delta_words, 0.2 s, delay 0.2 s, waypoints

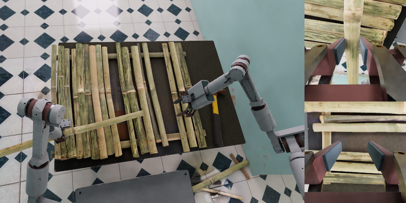R 248 757 275, -30 95 -5, -21 -1 98, 52. L -221 791 154, 1 100 -1, 36 -1 -93, 28. Camera 873, 16 92 36, 98 -17 0

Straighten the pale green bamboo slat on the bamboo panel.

R right 23 up 3 away 1 tipaway 1 ccw 2 tipright 5 open 1 L right 109 down 2 away 31 ccw 1 close 28
